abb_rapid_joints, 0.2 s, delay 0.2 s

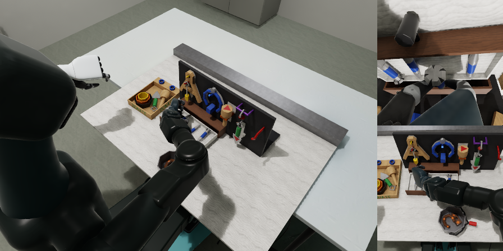R joints -84 -6 93 33 -61 -8 24, 571 94 71, 62 -13 -77, 17 98 -3, 12, tips -7 77 198, 0 109 196, -12 80 139, -35 88 135, -57 99 133. L joints -32 99 -31 -41 35 5 -20, 376 350 257, 37 19 -91, 85 -47 24, 28, tips -16 83 184, -7 164 173, 5 111 123, 28 117 119, 51 127 115. Camera 28 -422 942, 47 43 -77, 67 -74 0
T_ROB_R: MoveAbsJ [-83.6,-5.9,92.5,32.6,-60.8,-8.4,23.5], vmax, fine, tool0;
T_ROB_R: g_MoveTo 12.3;
T_ROB_R: Set_thumb [-7.1,76.8,198.0];
T_ROB_R: Set_index [-0.1,108.8,195.6];
T_ROB_R: Set_middle [-12.1,80.2,138.6];
T_ROB_R: Set_ring [-34.9,88.4,134.7];
T_ROB_R: Set_little [-57.3,99.3,133.3];
T_ROB_L: MoveAbsJ [-31.8,99.3,-31.0,-41.5,35.4,4.7,-19.5], vmax, fine, tool0;
T_ROB_L: g_MoveTo 27.6;
T_ROB_L: Set_thumb [-15.7,82.8,184.3];
T_ROB_L: Set_index [-7.0,163.5,172.8];
T_ROB_L: Set_middle [4.9,110.8,123.1];
T_ROB_L: Set_ring [28.0,117.2,118.8];
T_ROB_L: Set_little [51.2,127.4,115.0];

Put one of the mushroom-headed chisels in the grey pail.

T_ROB_R: MoveAbsJ [-84.2,-6.3,92.4,32.3,-61.3,-7.4,23.7], vmax, fine, tool0;
T_ROB_R: g_MoveTo 0.0;
T_ROB_R: Set_index [-0.1,109.5,195.9];
T_ROB_L: g_MoveTo 33.6;
T_ROB_L: Set_thumb [-15.7,83.0,184.4];
T_ROB_L: Set_index [-7.0,163.3,172.8];
